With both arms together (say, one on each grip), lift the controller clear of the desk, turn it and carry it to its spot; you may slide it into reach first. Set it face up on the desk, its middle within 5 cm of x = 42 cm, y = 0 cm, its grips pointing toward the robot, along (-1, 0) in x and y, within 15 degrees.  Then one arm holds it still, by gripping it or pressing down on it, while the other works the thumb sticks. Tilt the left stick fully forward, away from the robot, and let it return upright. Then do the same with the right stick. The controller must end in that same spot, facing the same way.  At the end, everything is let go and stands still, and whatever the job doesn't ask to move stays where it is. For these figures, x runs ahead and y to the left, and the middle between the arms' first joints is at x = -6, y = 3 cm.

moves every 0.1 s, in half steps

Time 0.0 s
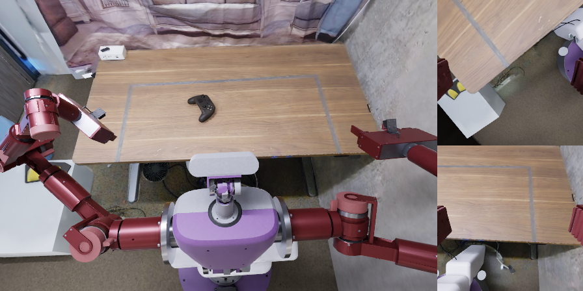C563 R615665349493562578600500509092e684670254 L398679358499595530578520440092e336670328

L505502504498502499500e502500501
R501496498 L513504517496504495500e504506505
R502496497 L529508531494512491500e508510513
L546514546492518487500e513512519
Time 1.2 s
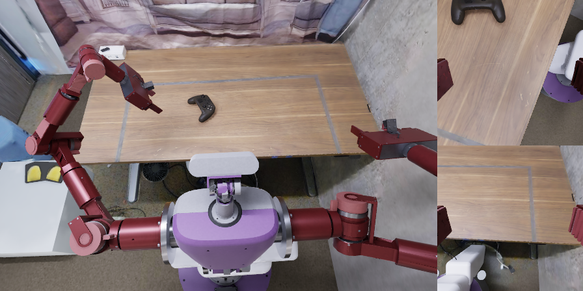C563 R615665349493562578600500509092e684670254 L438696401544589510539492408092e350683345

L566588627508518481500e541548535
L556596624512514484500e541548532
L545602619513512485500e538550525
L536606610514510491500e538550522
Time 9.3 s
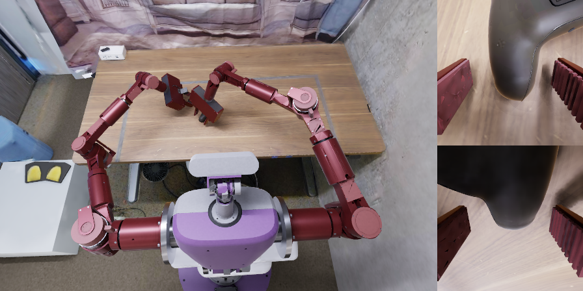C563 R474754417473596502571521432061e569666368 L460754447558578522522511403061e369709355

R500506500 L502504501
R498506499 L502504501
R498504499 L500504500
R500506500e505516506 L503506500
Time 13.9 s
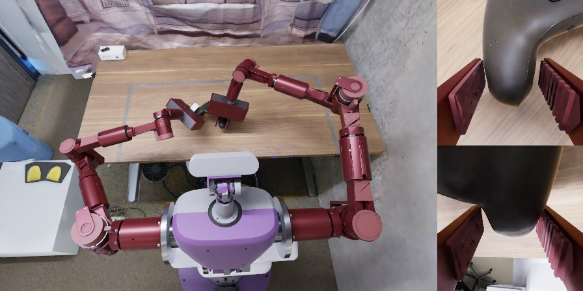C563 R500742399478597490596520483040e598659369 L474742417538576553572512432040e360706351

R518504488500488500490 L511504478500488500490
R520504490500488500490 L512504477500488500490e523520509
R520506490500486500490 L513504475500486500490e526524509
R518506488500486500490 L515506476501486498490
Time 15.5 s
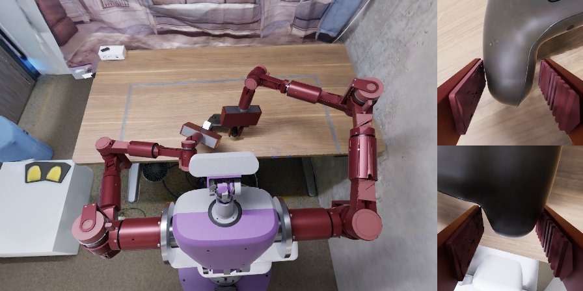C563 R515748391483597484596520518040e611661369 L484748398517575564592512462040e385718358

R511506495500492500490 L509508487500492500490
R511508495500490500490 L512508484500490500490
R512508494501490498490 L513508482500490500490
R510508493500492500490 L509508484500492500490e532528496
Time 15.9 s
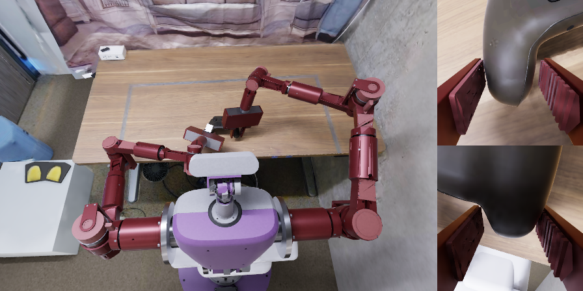C563 R517749390484597484595520524040e612661369 L486749395513574566594512468040e391720359

R509508494500492500490 L509508487500494500490e531532495
R509506494500492500490 L509508487500494500490
R508506496500492500490 L507506487500494500490
R508506496502494501490 L508506489500494500490
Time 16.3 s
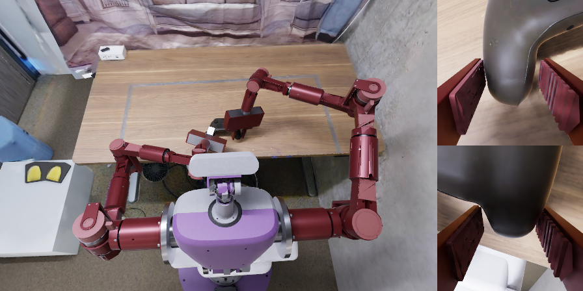C563 R519750389485597483594519529040e613662369 L488751392510574566595512472040e396724359

R505504496 L505504494
R504504498500496500490 L504504495e513522492
R503508500 L504506495500498500490e514526491
R503508500 L505510494
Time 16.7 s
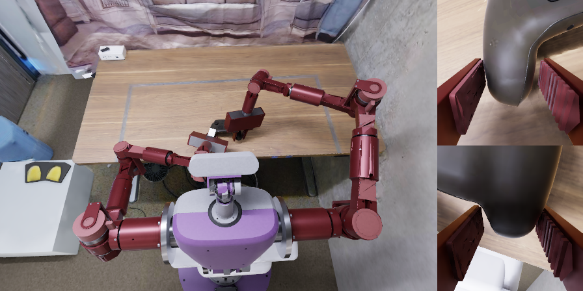C563 R520752388485597483593519531040e614662369 L489752391508575566596512474040e399727358

R503506500500496500490 L501508496500496500490
R502506497 L500506497
R501504498 L501504498
R500504500 L501504498e506520492
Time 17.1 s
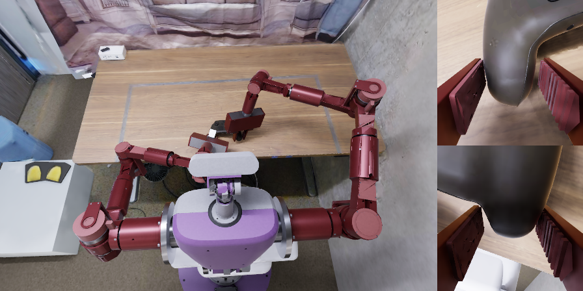C563 R520753388486597483593519532040e614663369 L489753391508574566596512475040e400728357

R500506500 L501506498e507524490
R500506500 L501508498
R500506500 L500506500
R501504498 L500504500
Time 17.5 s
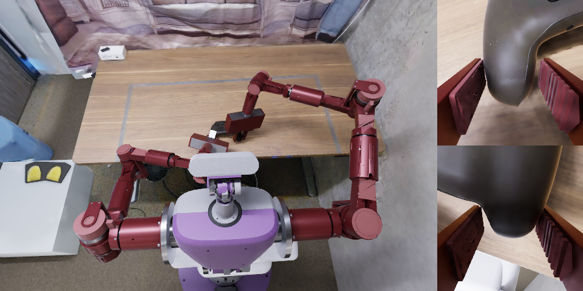C563 R520754388486597482593519532040e614664369 L489754390507574566596512475040e401731356

R501504498 L500504500
R500504500 Le506518492
R500504500 L500504500e507522490
R500504500 L501506498
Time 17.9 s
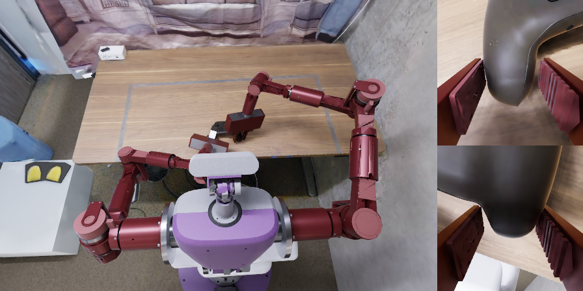C563 R520755388486597483593519532040e614664369 L489755390508574566596512475040e401734355

R500506500 L500506500
R500506500 L500506500
R500504500 L498506499
R500504500 L498504499e504518491
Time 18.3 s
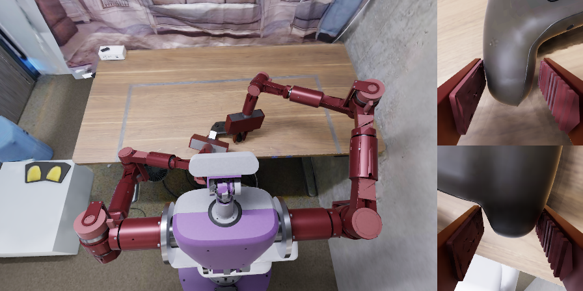C563 R520755388485597483593520532040e614664369 L489755390507574567596513475040e401735354

Le506516492
hold
hold
hold
R500500500500498500515
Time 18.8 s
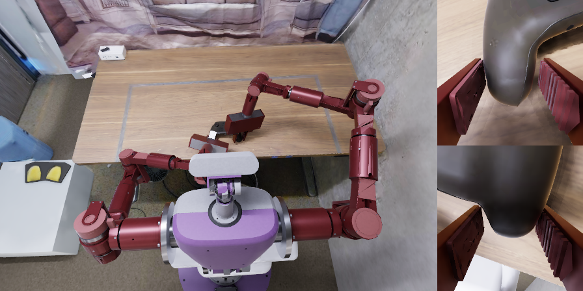C563 R520755388485597483593520532041e614664369 L489755391508574567596513475040e402736353

R500500500500498500515
R500500500500500500511
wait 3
R502492501
R503484502
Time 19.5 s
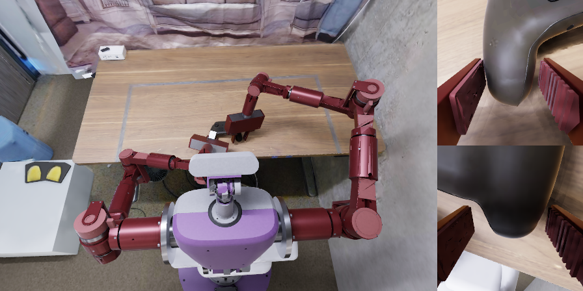C563 R520756388486597482593520532055e614664369 L489756391508574567596511476040e402736353

R505476504
R505472504
R499468504498506496500
R495470504497512490500
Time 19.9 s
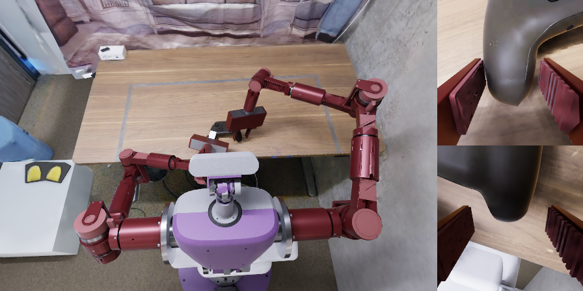C563 R521750389487597481594518529055e613662369 L489756391508574567596511476040e402736353

R485472504497514488460
R478472506497514488460
R471472509495514489466
R466472510495514489481
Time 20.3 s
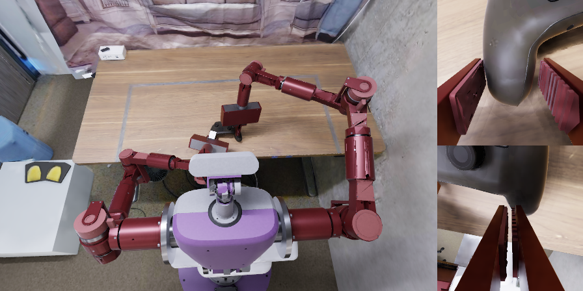C563 R517744390494598479598510518001e603659369 L489756391508574567596511476040e402736353

R463474510495514489500
R463476510497514488500
R467478508497514488500
R470480508495514489500
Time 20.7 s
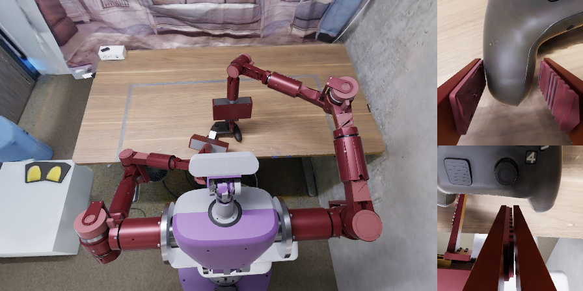C563 R510739393500597477600502507000e591658369 L489756391508574567596511476040e402736353

R482490504497508493500
R493498500
hold
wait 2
R489504505
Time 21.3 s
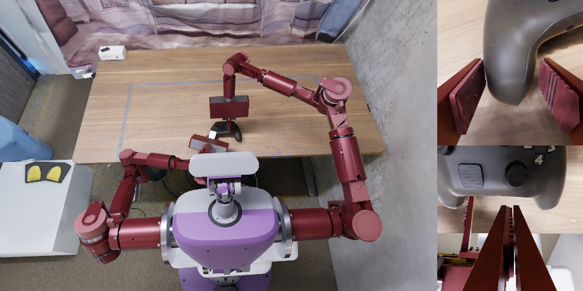C563 R508738393501597476600500505000e586658369 L489756391508574567596511476040e402736353

R480508508499502502500
R474510508499504502500
R475510507
R475510507
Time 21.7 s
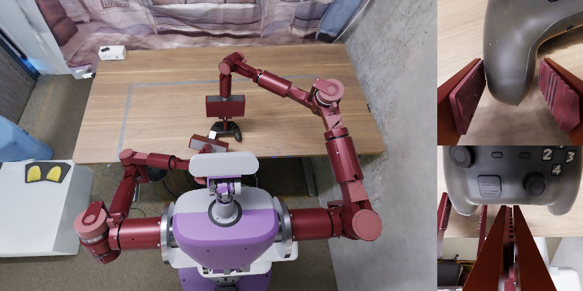C563 R503739395500597476600501502000e581660369 L489756391508574567596511476040e402736353

R475510507
R475510507
R482508504
R485508504
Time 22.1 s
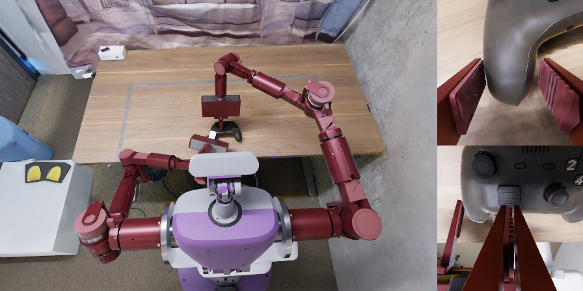C563 R499741397500597476600501502000e576662368 L489756391508574567596511476040e402736353

R484508506
R484508506
R485508504e482522502
R488508503e484522501
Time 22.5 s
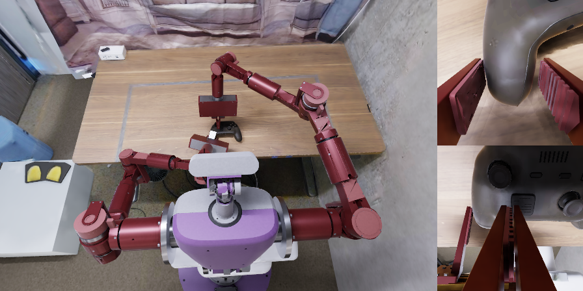C563 R496743398500597476600501503000e572665368 L489756391508574567596511476040e402736353

R489510502
R490510503
R492508504
R496508502
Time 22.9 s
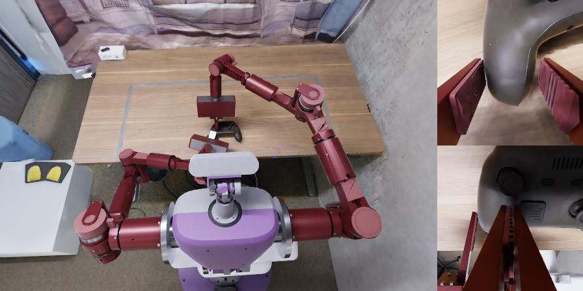C563 R494744398500597476600501503000e570667368 L489756391508574567596512476040e402736353

R499510502
R499510502
R499508502
R500504503e498516503
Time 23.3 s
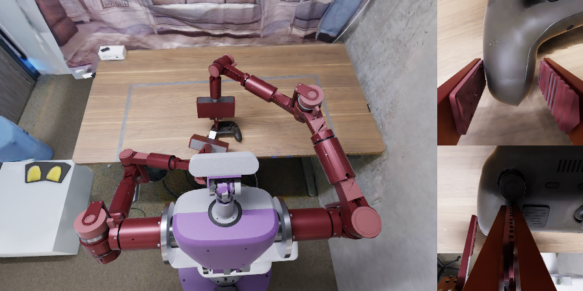C563 R494746399500597476600501503000e570668369 L489756391508574567596512476040e402736353

R501504506e498518503
R499504504
hold
R500500503
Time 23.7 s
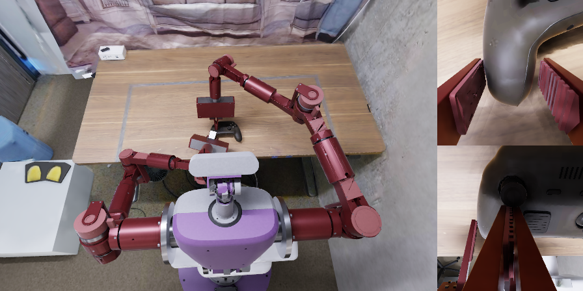C563 R494747399500597476600501503000e569670369 L489756391508574567596512476040e402736353

R499500504
R498500506
R498500506
R499500504
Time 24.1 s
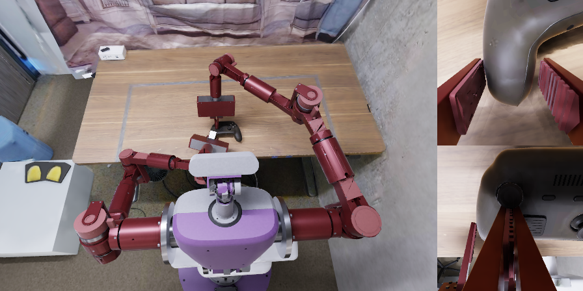C563 R494746401500597476600500503000e569670369 L489756391508574567596512476040e402736353

R501500506e496514502
R501500506e494516501
R499502504
R499502504
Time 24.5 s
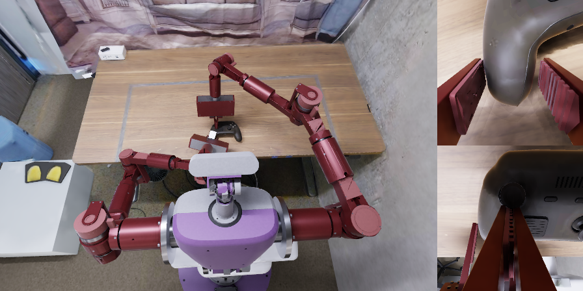C563 R494746401500597476600500503000e568672369 L489756391508574567596512476040e402736353

hold
hold
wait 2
R500498497501502498500
R499498492
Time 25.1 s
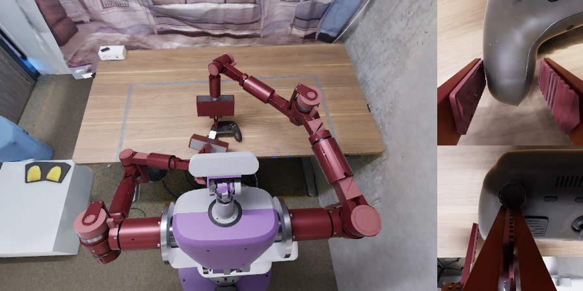C563 R493746401500597476600500502000e568672369 L489756391507574567596512476040e402736353

R499494487
R501490486
R508484489
R515480493
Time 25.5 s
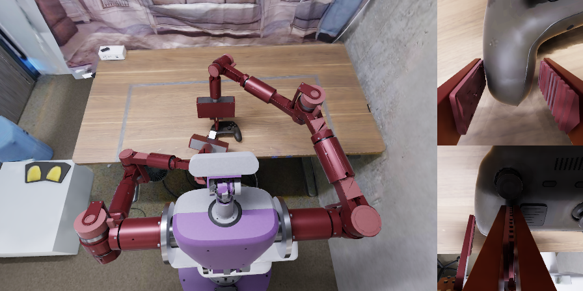C563 R495745398501597476600500502000e571671370 L489756391507574567596512476040e402736353

R523478492
R527476490
R529484491
R527494490e536504509
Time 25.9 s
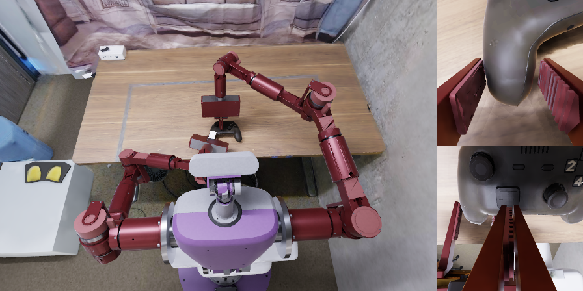C563 R500741396501597476600500502000e578668371 L489756391507574567596512476040e402736353

R527498490e534508507
R516498494
R516500494
R519504491
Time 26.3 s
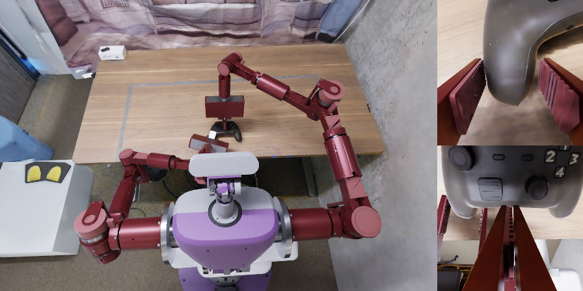C563 R504740395501597476600500502000e583669372 L489756391507574567596512476040e402736353

R520504492
R519504494
R512502497
R508506496
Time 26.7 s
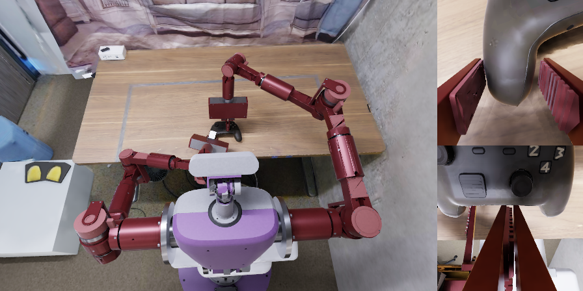C563 R507741394501597476600500502000e587669372 L489756391507574567596512476040e402736353

R508508496
R511510495
R510508497
R506508499
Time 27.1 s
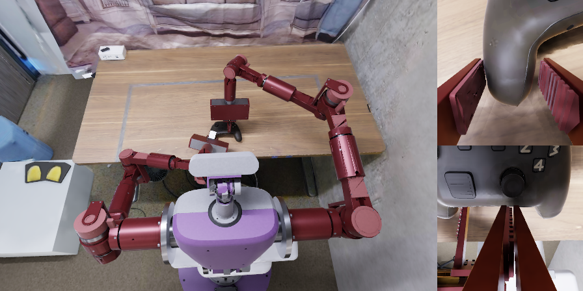C563 R509743393501597476600500502000e590669372 L489756391507574567596512476040e402736353

R502510501
R499510502
R500506500
R500504503
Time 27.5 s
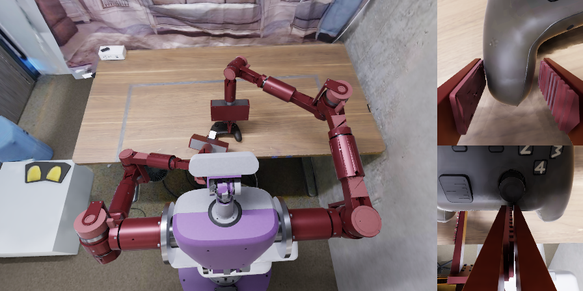C563 R509744394500597476600500502000e590670373 L489756391507574567596512476040e402736353

R499504504
R499504504
R499502504
R499500504
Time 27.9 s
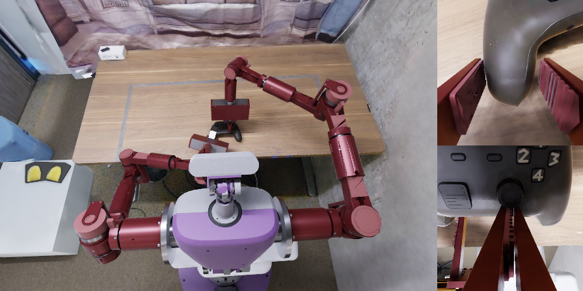C563 R509745395500597476600500502000e589670373 L489756391507574567596512476040e402736353

R499500504
R501500506
R501500506
R499500504
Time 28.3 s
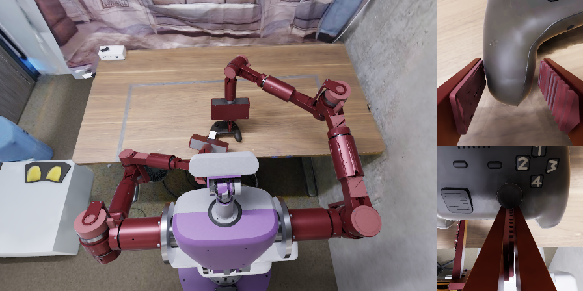C563 R509745396500597476600500502000e589671373 L489756391507574567596512476040e402736353

R499500504
R501500506
R501502506
R498502506
